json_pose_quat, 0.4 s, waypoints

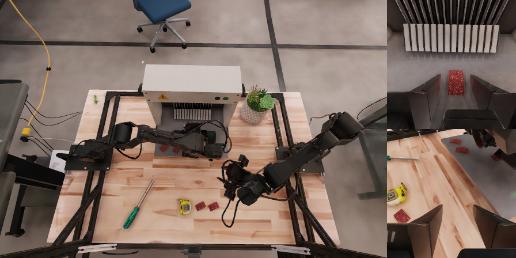R -91 -115 122, 34 69 -65, 90 -44 0, 42. L 111 1 100, 77 0 -64, 0 -100 -1, 42. Camera -257 7 932, 41 0 -91, 1 -100 1
{"right": {"position": [-0.091, -0.115, 0.122], "rotation": [0.222, -0.769, -0.481, -0.358], "gripper": 0.042}, "left": {"position": [0.111, 0.001, 0.100], "rotation": [0.003, -0.906, 0.001, -0.423], "gripper": 0.042}}

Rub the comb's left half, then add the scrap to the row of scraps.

{"right": {"position": [-0.020, -0.111, 0.127], "rotation": [0.130, -0.863, -0.280, -0.400]}, "left": {"position": [0.056, 0.133, 0.129], "rotation": [-0.085, -0.887, 0.183, -0.415], "gripper": 0.043}}
